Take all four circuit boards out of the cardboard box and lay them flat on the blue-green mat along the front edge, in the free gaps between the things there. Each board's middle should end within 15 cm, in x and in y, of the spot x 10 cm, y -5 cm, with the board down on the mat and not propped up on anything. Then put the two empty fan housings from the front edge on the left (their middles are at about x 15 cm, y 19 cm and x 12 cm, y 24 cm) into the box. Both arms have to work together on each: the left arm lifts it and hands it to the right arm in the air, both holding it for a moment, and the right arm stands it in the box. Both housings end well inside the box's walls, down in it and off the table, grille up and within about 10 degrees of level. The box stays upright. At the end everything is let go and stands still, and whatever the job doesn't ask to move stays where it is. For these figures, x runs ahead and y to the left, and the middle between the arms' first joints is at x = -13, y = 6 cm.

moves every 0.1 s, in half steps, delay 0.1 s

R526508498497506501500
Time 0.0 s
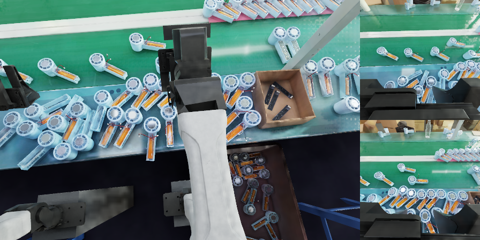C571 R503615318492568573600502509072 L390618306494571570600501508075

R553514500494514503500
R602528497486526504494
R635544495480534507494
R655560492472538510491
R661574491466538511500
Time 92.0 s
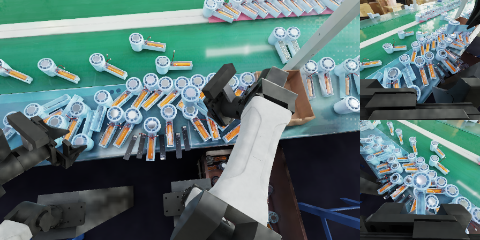C571 R527635301448572545567502574022 L420639279542558569584503446074

R683502537495582493490 L444570478496420495500
R687502538493584492490 L456570480496440495500
R691504540493580492490 L471546491497462496500
R694508542493578492490 L485526498499476497500
R694516542495568493490 L494508506500486496500
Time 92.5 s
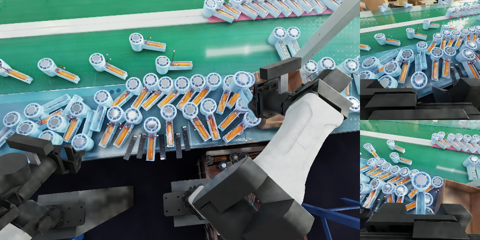C571 R561634308475573563594504533022 L413650274513560579598502482074

R694520542495560493490 L500506504500492496500
R680524538495544493490 L503506504
R665526537495534493490 L503508502
R627526527495522493490 L503508502
R593526517493514496490 L503508499
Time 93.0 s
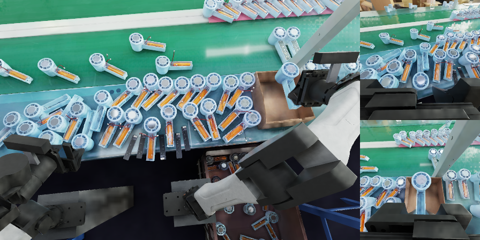C571 R596637317495573568600502506022 L412650275510558580599501487074

R547522501491510500490 L503504499
R522520494490508501490
R504520484489508503490
R504518484490508501490
R507518488491508500490
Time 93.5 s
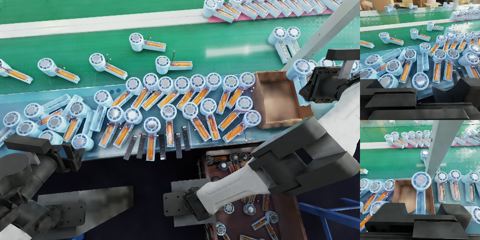C571 R604638320497573568600501503022 L412650275510558581599500487074

R507518488491508500490
R507516488493506501490
R505514491495506502490
R501514494
R500512496
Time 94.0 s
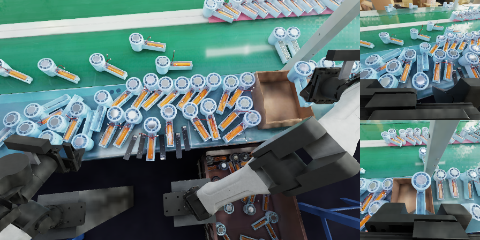C571 R605638319500575566600500501022 L412650275510558581599500487074

R499512497
R500508500
R500506500
R502504501
hold
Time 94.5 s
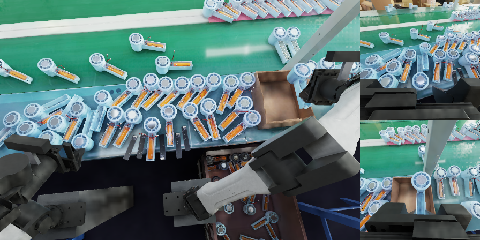C571 R604640318500576565600501500022 L412650275510558581599500487074

hold
hold
hold
R501498503
R501498503
R501498503
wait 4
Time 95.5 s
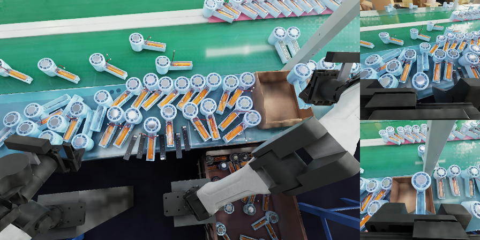C571 R605640318500576565600501499022 L412650275510558581599500487074

hold
R495518497 L506514510
R491536495 L511526522
R490554494 L512534532
R498548499 L512526541
R510536508508500490490 L512512548509500496500
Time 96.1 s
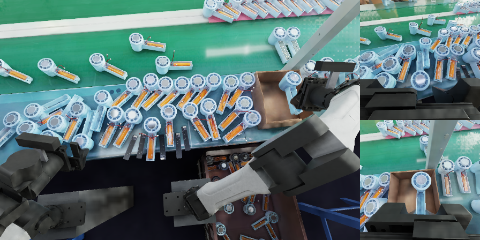C571 R602651316496578563600506499022 L413657276509563577599502487074

R517532511509500489490 L514504553515500494500
R518522512509500489490 L510494544515500494500
R517518511508500490490 L507486533514500496500
R515518510507500492490 L504478525512500495500
R510522508503500495490 L503480520511500497500
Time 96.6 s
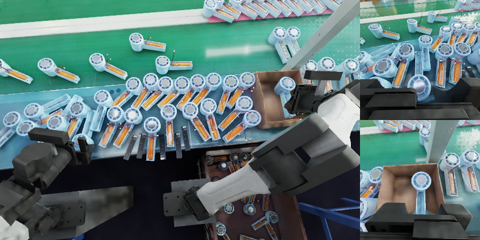C571 R602659316498576564600503499022 L414661280509562578599502487074

R506516506 L501486514506500497500
R505510503 L499488513505500498500
R503508502 L500490509
R502508501 L501492507
R502508501 L502494505
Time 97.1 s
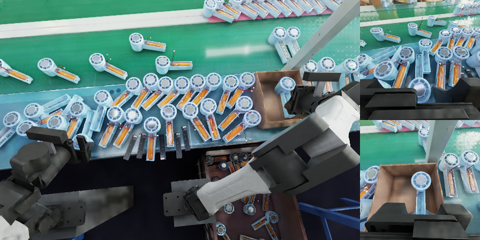C571 R603660317500576566600501499022 L414660282510560579599501487074

R500508500 L502494505
R500508500 L501496503
R500506500 L501494503
R500506500 L501494503
R500506500 L501494503
R500506500 L501494503
R500506500 L501494503
R500506500 L501494503
R500506500 L501496503
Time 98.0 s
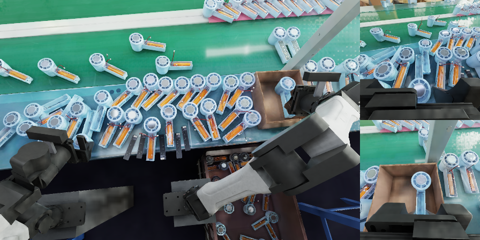C571 R603660317500575566600501499022 L414660282510560580599501487074

R500506500
R500506500
R500506500
R500506500500500500520 L500500500500500500466
R500504500500500500520 L500500500500500500466
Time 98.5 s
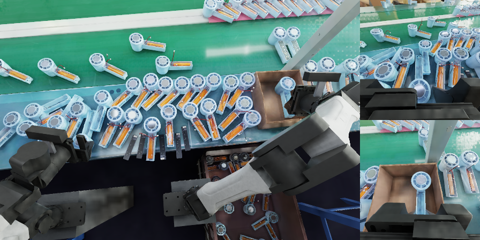C571 R603661317500575566600501499023 L414659282510560580599501487067

R500504500500500500519 L500500500500500500480
R495496497 L500500500500500500485
R497486498 L500500500500500500485
R498484499 L500500500500500500485
R500484500
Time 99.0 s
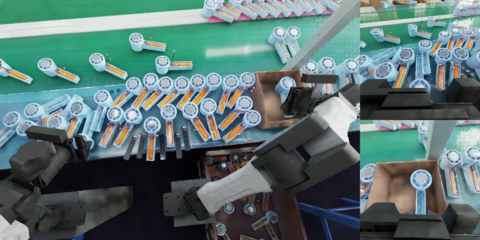C571 R603663317499576565600502499042 L414659283510559580599501487056

R500484500
R500484500
R500484500
R500486500
R500486500
R500486500
R500488500
R498492499
hold
R497504498
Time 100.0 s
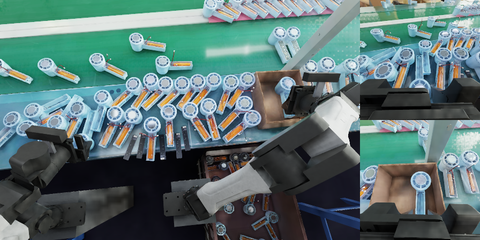C571 R604661318500575566600500499042 L414659283510559580599501487056

R497504498
R497504498
R498504499
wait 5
R500482500 L500484500
R503460504 L500468500
R504436505 L500438500
R512412511 L499418497
R509384509503498495500 L498410492
